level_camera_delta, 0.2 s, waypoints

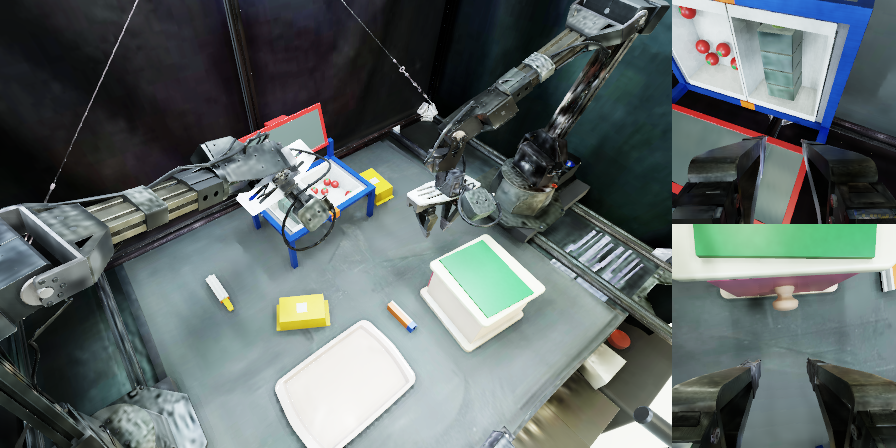R 211 594 491, 3 97 -24, -90 -8 -43, 40. L -120 486 522, -13 79 60, -70 36 -61, 27. Camera 681, 0 76 65, 100 0 0

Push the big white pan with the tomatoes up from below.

R496499517507506514500 L532505524501500499499
